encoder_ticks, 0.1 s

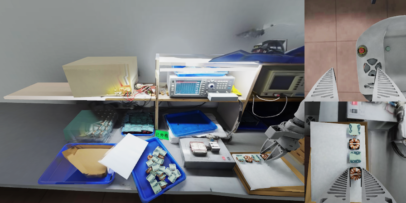R joints 43 -60 -144 -32 38 38 62, 484 -595 87, 7 12 -99, 100 -1 7, 32. L joints 99 5 -1 -118 0 63 -1, 88 273 -229, 10 5 -99, -7 -100 -6, 119. Base. Camera 46 25 676, 87 0 -49, 0 -100 0
2540,1365,405,1685,2476,2484,2753,32,3172,2110,2041,710,2053,2766,2038,119,0,0,2048

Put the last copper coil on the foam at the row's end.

2480,1385,464,1750,2486,2505,2773,22,3172,2110,2041,710,2053,2766,2038,119,0,0,2048
